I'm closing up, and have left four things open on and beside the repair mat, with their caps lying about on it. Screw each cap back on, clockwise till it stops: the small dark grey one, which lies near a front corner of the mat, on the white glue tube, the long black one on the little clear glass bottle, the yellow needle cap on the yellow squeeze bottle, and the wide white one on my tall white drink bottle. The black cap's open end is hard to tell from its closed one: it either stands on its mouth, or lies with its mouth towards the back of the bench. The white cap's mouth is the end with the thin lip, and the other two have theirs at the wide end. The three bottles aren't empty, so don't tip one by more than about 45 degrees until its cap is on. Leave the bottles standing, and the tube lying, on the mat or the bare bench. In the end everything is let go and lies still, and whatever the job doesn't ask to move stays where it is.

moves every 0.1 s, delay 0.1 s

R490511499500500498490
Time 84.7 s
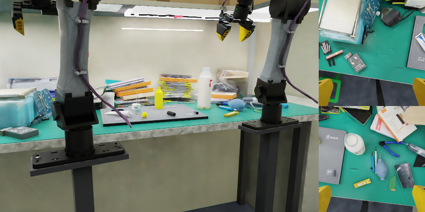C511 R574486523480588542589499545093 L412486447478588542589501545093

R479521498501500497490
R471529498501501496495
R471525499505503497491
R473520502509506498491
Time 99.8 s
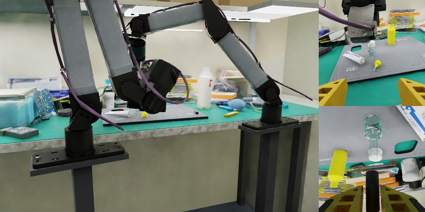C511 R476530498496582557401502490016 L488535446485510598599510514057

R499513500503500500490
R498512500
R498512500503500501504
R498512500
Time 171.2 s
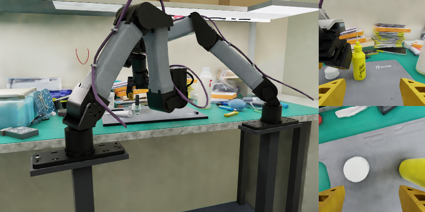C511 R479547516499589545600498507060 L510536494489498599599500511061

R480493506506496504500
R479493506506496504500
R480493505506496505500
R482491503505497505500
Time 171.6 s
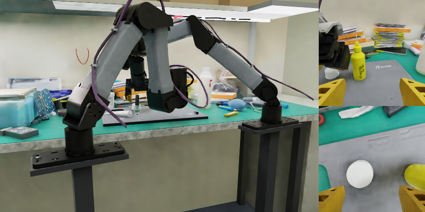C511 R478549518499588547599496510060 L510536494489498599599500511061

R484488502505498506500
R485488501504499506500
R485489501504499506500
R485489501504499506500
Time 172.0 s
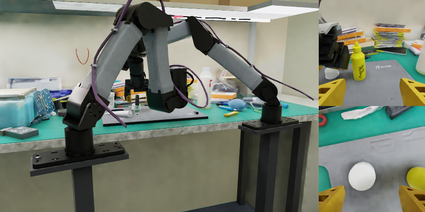C511 R477549518498588548599496511060 L510536494489498599599500511061

R486489501503499505500
R489491500502499504500
R495496501
hold
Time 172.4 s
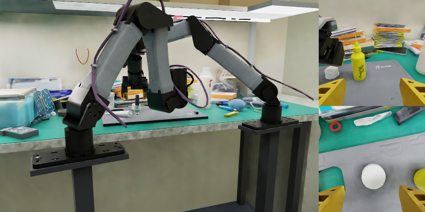C511 R473546518493586550599501512060 L510536494489498599599500511061

R502502500
R503502500
R503502500
R503502500
R502502500
R502502500
R502502500
R502502500
R502502500
R503511502
R503517504
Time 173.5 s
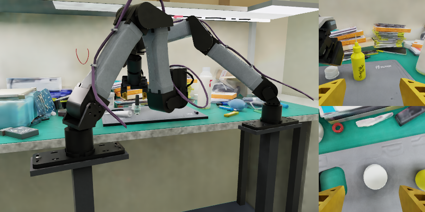C511 R473546518493586550599501512060 L510536494489498599599500511061

R502521505
R499515506
R497513508
R497511508
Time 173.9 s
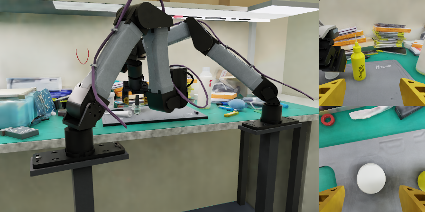C511 R474552518495587550599499513060 L510536494489498599599500511061

R498511507
R499512506
R499512506
R498511506
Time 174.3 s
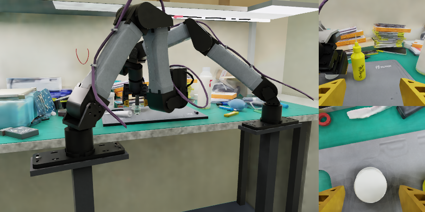C511 R474554520495586550599499513060 L510536494489498599599500511061

R498509505
R498506504
R499504503
R499503503
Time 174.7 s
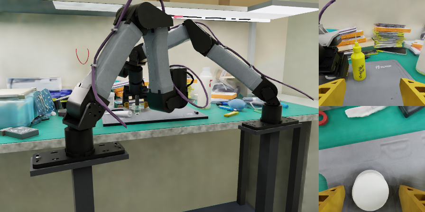C511 R474556520494586550599499513060 L510536494489498599599500511061

R499503503
R499503503
R499503502
R500503501
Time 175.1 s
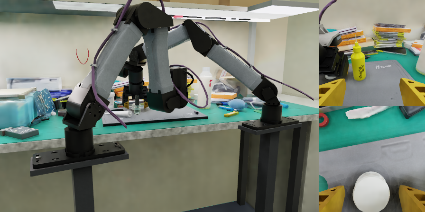C511 R474556521494586551599500512060 L510536494489498599599500511061

R500502499
hold
hold
hold
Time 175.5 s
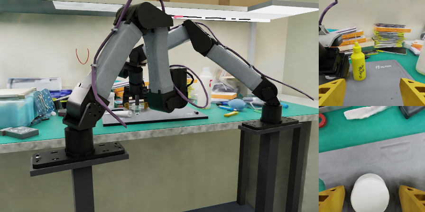C511 R474557521494586551599500512060 L510536494489498599599500511061

R499500499500500500470 L512502510500505501508
R499500499500500500470 L523503520500510501508
R499500500500500500484 L534504530500515501506
R499500499500500500492 L529506527500513501500
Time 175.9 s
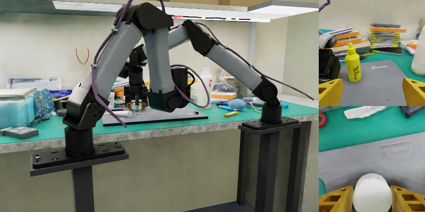C511 R474557521494586550599500512039 L513535496494498600600500506068

R499499500500500500492 L529509527499514502510
R499498500500500500492 L532511528498516502510
L538510532499518502505
L539510534499520502510
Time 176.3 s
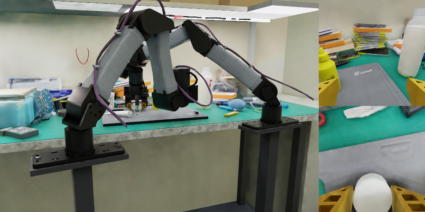C511 R474557521494586550599500512039 L522537504508498600600500492077

L540512533498521502510
L536513529498520502506
L537513529498522501505
L538514529498524501505
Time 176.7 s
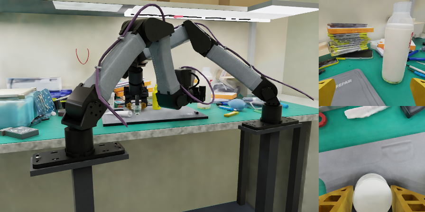C511 R474557521494586550599500512039 L532539514526499597597501474088

L531512523498520501500
R498483500501500502490 L529512521498520501500
R497468501502500504490 L529512519498521500500
R497464501502500504490 L526511518498519500500
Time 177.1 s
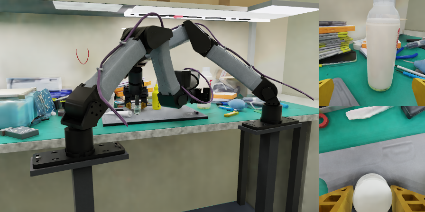C511 R473557522493586550599501512039 L540541521544502590590502456091

R501454501502499504490 L517510511498513500500
R505443501502499504490 L509508505498508500500
R507433501502498505490 L507505502500504499500
R506433500503498506490 L505502503501502498500
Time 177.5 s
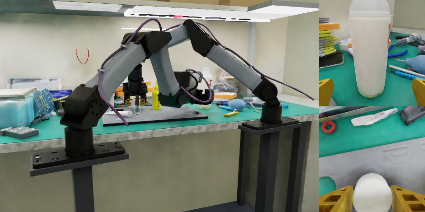C511 R473552522493586550599501513039 L545544524555504584584502445091

R513429501502496506490 L503501504
R521431502501494504490 L503500505
R529432503500493502490 L502499504
R528447502499494500490 L500497503
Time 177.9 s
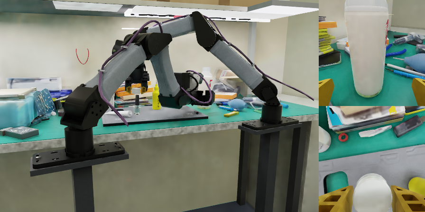C511 R474538522488585551599504516039 L546545524556504583583501444091

R534457501498492498490 L499496502
R540465499496489495490 L499495501
R547466498495487494490 L499496501
R538465499496489497490 L499496501
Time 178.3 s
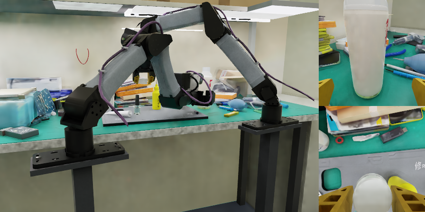C511 R483530524488587547597501523039 L546545524556504583583501444091

R539464498496488498490 L499496501
R541467495496486498490 L499497501
R548471494494484496490 L499498501
R538474495496487498490
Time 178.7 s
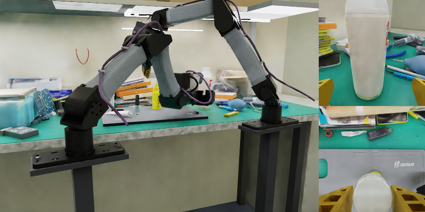C511 R494524525487590541594498533039 L546544524556503583583501444091

R538474494496485499490
R541478491495483499490
R547479490494481498490
R550476491495481500490
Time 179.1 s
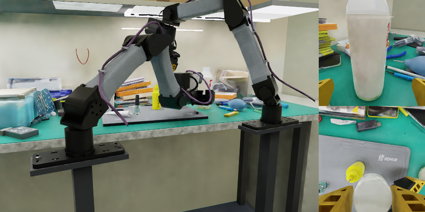C511 R505520525487593534589496545039 L546544525556502583583501444091

R550476489495479501490
R544479486495479501490
R543480485495477502490
R544483483495475503490
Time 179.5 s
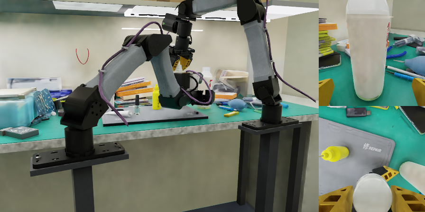C511 R520516526484595527581497558039 L546544525556502583583501444091

R540486482496478503490
R540484481497476505490
R539483480498473507490
R531485481498477506490
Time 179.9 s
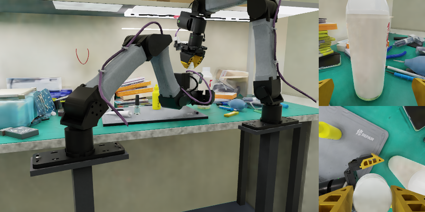C511 R533514525479596519569501572039 L546544525556502583583501444091

R531483481500476508490
R531483480501473510490
R534482480503471512490
R534479482505471513490
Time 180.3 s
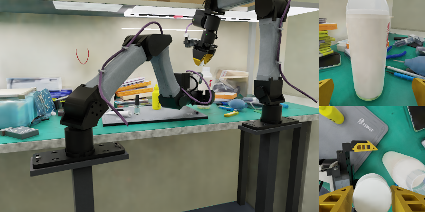C511 R544511525471595514554504584039 L546544525556502583583501444091

R519483481505476511490
R512485484506476511490
R510487486506478511490
R512486489507480512490
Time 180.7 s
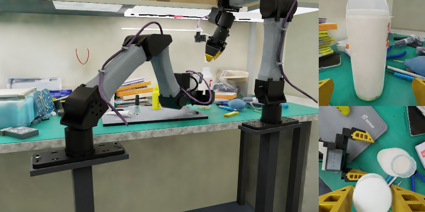C511 R552507525462592512536503593039 L546544525556502583583501444091

R507490492506484510490
R500494491504486509490
R495496491503488507490
R495499493502491507490
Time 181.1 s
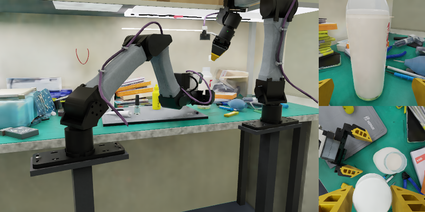C511 R556506527456589511523500597039 L546544525556502583583501444091

R496501496501493506490
R497504498500494506490
R497505498499494506490
R496504497499495505490
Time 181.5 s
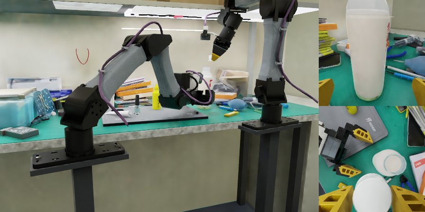C511 R556506528454588510518499598039 L546544525556502583583501444091

R495501495500496505490
R495499494500497505490
R495498494500498505490
R495498494500498505490
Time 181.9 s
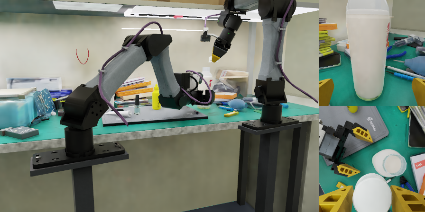C511 R556507528454588508516499599039 L546544525556502583583501444091

R495498494500498505490
R496498495500499505490
R498497496501499503490
R499495499502500502490
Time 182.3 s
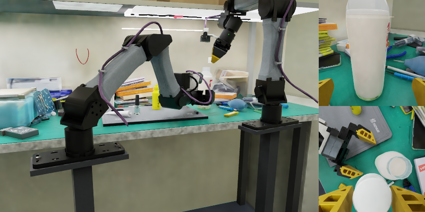C511 R555508527451587505514502599039 L546544525556502583583501444091

R499494500503500502490
R500495500
R501496500
R501498500
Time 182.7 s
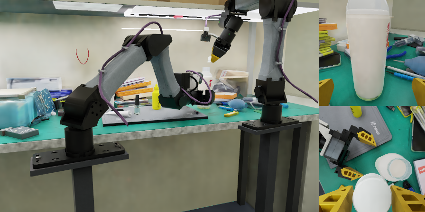C511 R555507527449586507514500599039 L546544525556502583583501444091

hold
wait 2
R497503508 L505502509
R494505516 L510503517
R495505516 L509504515
